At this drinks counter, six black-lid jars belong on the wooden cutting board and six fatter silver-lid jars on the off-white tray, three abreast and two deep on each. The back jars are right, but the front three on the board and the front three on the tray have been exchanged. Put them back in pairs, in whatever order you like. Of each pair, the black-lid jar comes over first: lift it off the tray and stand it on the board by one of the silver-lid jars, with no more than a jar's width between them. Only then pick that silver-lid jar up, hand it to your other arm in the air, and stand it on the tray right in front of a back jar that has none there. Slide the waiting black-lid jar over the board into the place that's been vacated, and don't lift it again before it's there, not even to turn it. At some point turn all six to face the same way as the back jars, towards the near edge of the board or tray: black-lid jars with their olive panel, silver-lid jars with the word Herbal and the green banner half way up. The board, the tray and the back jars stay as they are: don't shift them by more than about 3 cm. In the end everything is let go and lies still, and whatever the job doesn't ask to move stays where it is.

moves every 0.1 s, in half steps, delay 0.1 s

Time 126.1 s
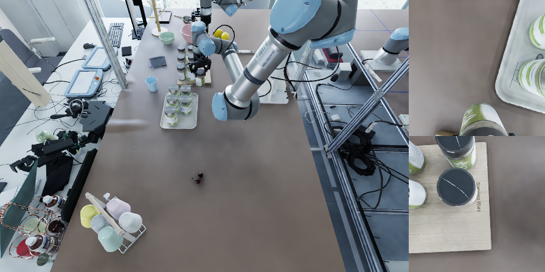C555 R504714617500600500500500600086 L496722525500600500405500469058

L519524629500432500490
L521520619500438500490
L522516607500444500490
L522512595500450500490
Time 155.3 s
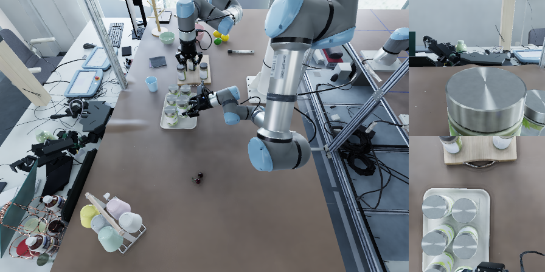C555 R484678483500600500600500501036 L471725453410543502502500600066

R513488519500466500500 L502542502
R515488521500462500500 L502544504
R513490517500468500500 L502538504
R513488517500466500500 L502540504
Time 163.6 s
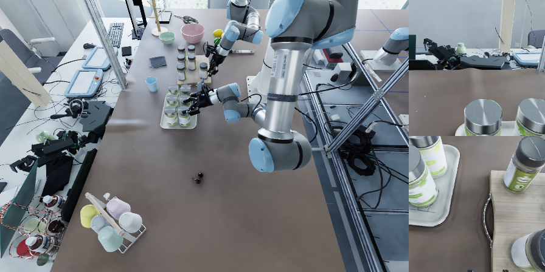C555 R509727534459591503493494600036 L471720453409542502502500600079

R575554629486494539500
R556528598489496528500
R537512565493498518500
R522504537494498510500
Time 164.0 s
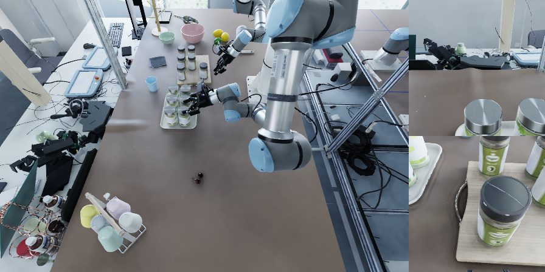C555 R520738552442581496491499600036 L471720453409542502502500600079

R511500518496500506500
R504500508
hold
hold
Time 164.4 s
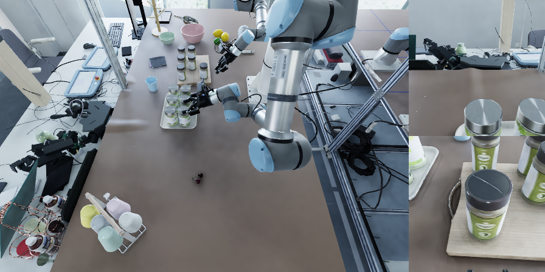C555 R522738556439579494490500600036 L471720453409542502502500600079

hold
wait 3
R494502498 L510494500
R488506498 L520488499
R484508497 L530482499
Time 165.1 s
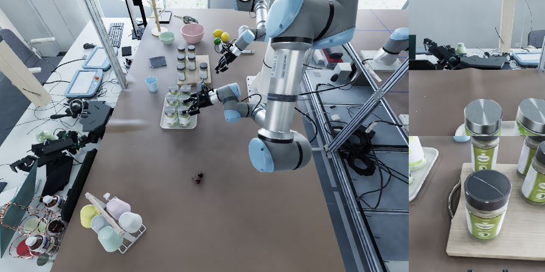C555 R522738556439579494491500600036 L471719453409542502502500600079

R478512499 L536478499
R476512499 L538474498
R474512499 L538474498
R474512499 L540474498
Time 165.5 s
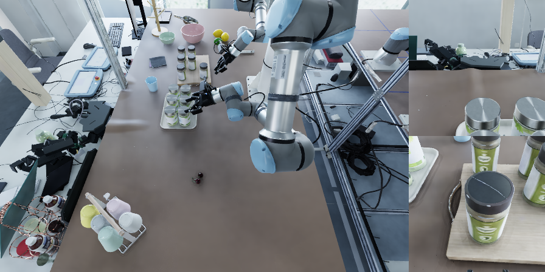C555 R520739555439579494490501600036 L475717453409542502502500600079

R472514499 L540472498
R474514499 L540474498
R472514499 L540472498500500500505
R472514499 L540472498500500500505
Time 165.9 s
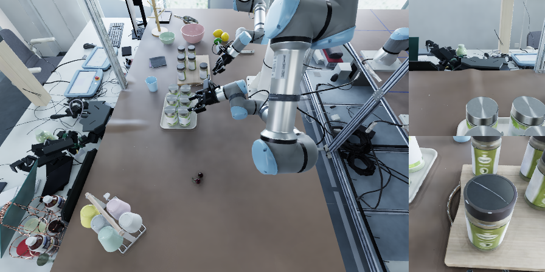C555 R517740555439579494490501600036 L479714453409542502502500600079

R474514501 L540474500500500500505
R474514501502498500500 L540474500500500500506
R474514501 L540474500
R474512499 L540474498
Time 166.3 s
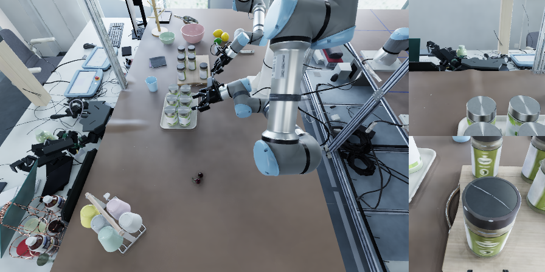C555 R514742555439579494490500600036 L484711453410543502502500600084

R472512499 L540472498
R472512499 L540472498
R474514499 L540472498
R472510499 L540472498
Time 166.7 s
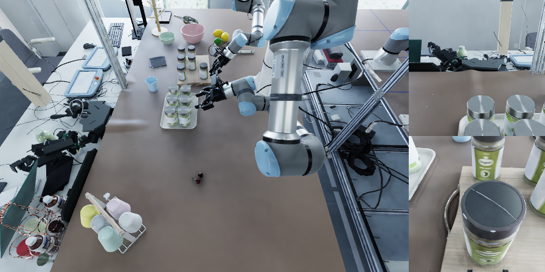C555 R511743554439579494490500599036 L489708453410543502502500600084

R470508499 L540472498
R470506499 L540474498
R464504499 L530480499
R462502498 L520486499
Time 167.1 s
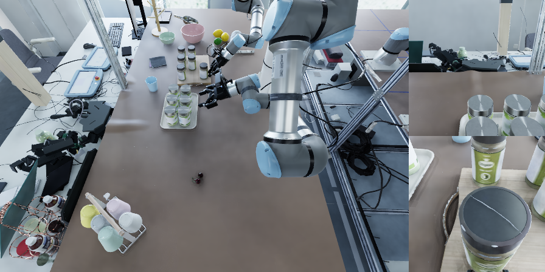C555 R508744554439579494490500599036 L494705453410543502502500600084

R458502498 L512492500
R456502498 L506496500
R454502498
R452502498
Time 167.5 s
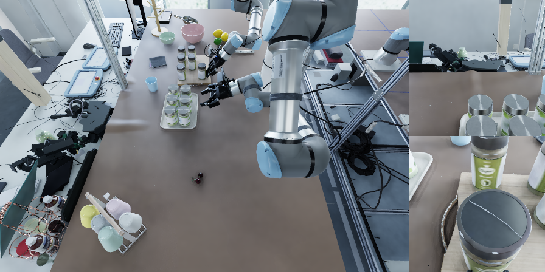C555 R503744554439579494490500599036 L496703453410543502502500600084

R452502498
R452502498
R452502498
R452500498
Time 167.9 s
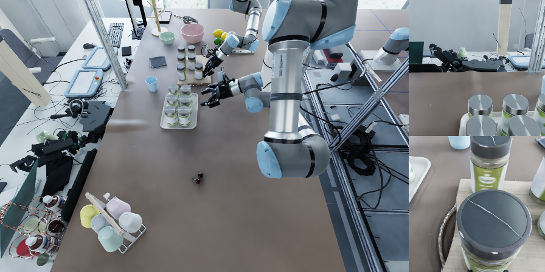C555 R498744553439579494490500599036 L496703453410543502502500600084

R452500498
R452500498
R452502496
R454502496
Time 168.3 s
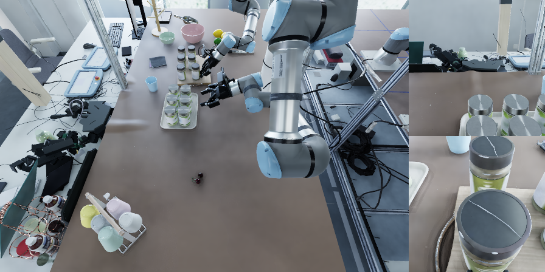C555 R493744553439579494490500599036 L496703453409542502502500600084

R460502498
R466502499
R476500501
R482500501
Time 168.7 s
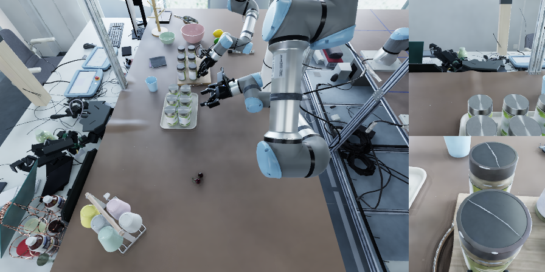C555 R488744552439579494490500599036 L496704453410543502502500600084

R498494502
R510486504
R522480505
R530474505
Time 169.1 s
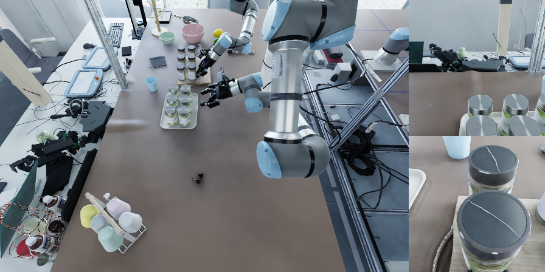C555 R487744552439579494490500599036 L496704453410543502502500600084

R536472505
R538472506
R538470506
R536474507
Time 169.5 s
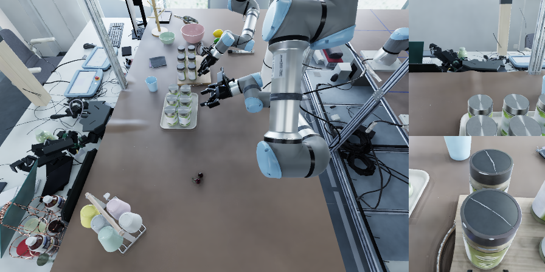C555 R491741552439579494490500599036 L496704453410543502502500600084

R532470505500500500540
R528468505500500500540
R526464505500500500540
R524460505500500500540
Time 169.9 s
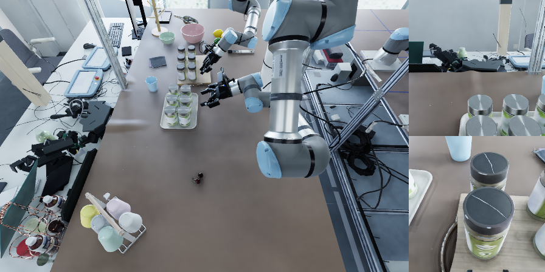C555 R495737553439579494490500599036 L496703453410543502502500600084

R524458503500500500536
R524458503500500500522
R524458503500500500510
R522460503500500500510
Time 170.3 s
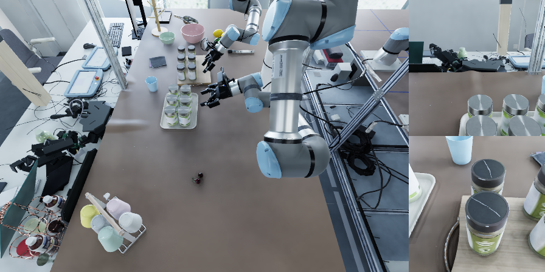C555 R498731553439579493490500599081 L496703453410543502502500600084

R522462505
R520466505
R518468503
R516472503
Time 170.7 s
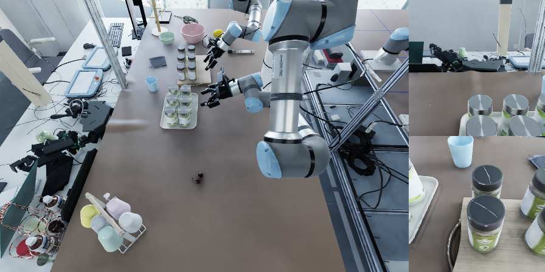C555 R501727554439579493489501599086 L496703453410543502502500600084

R516474503
R514476503
R512478504
R512480504
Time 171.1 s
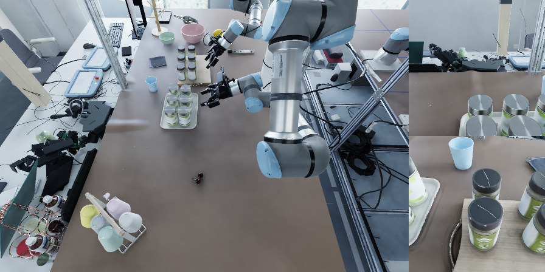C555 R503723554439579493489501599086 L496703453410543502502500600084

R510484502
R510486502
R508488502
R508488502
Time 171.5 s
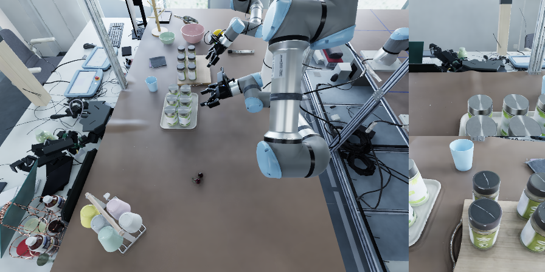C555 R504721554439579493489501599086 L496703453410543502502500600084

R506490502
R506490502
R506492502
R504492502
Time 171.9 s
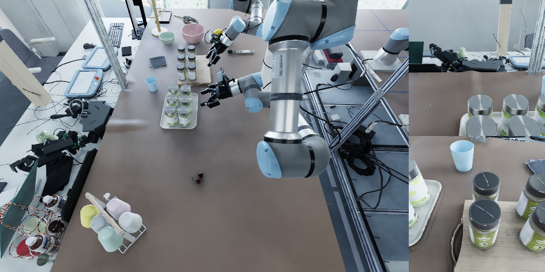C555 R505720554439579493489501599086 L496703453410543502502500600084

R504492502
R504494502
R504494502
R504494502
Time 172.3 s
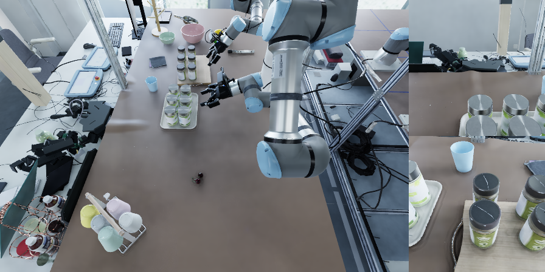C555 R505719554439579493489501599086 L496703453410543502502500600084

R504494502
R504494502
R504494502
R504494502
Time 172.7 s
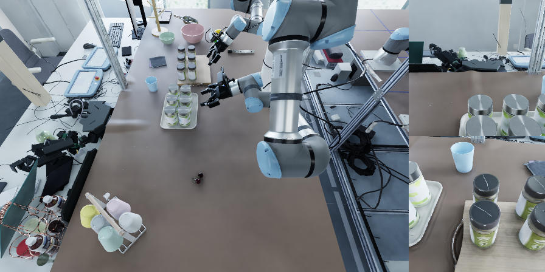C555 R506718554439579493489501599086 L496703453410543502502500600084

R504494502
R504496502
R502498502
hold
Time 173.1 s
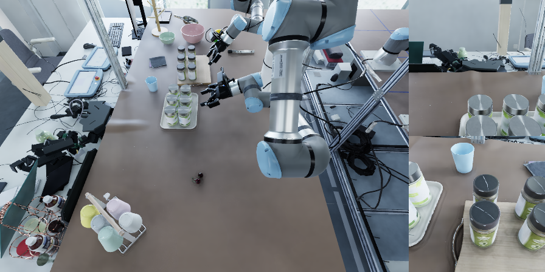C555 R506717554439579493489501599086 L496703453410543502502500600084

hold
hold
hold
hold
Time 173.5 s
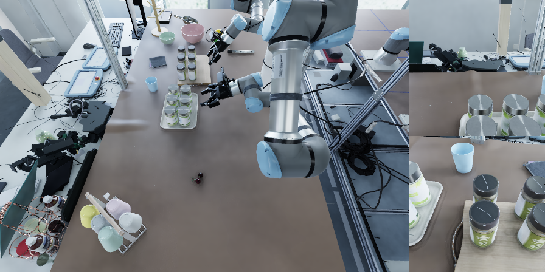C555 R506717554439579493490500599086 L496703453410543502502500600084

hold
hold
hold
hold
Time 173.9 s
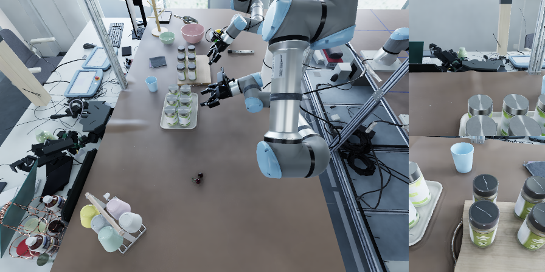C555 R506717554439579493490500599086 L496703453410543502502500600084

hold
hold
hold
hold
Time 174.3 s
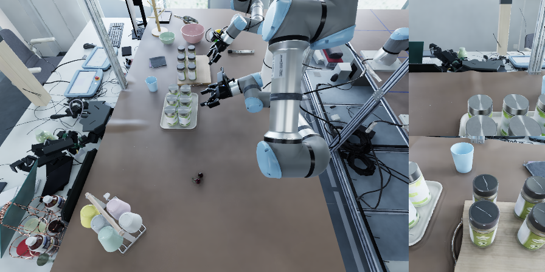C555 R506717554439579493490500599086 L496703453410543502502500600084

done
